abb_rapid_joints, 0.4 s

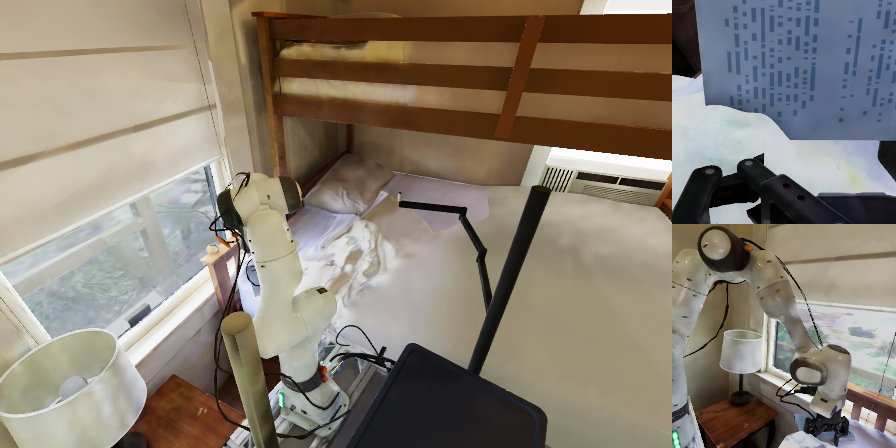R joints -14 20 -24 -133 16 151 69, 402 -335 327, 0 0 -100, 87 -49 0, 83. Camera -412 395 1276, 49 -69 -53, -82 -58 0
MoveAbsJ [-14.4,20.2,-24.0,-132.7,16.5,151.1,69.2], vmax, fine, tool0;
g_MoveTo 82.5;

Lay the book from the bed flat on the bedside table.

MoveAbsJ [-14.1,18.8,-24.1,-134.5,15.8,151.8,69.4], vmax, fine, tool0;
g_MoveTo 82.1;
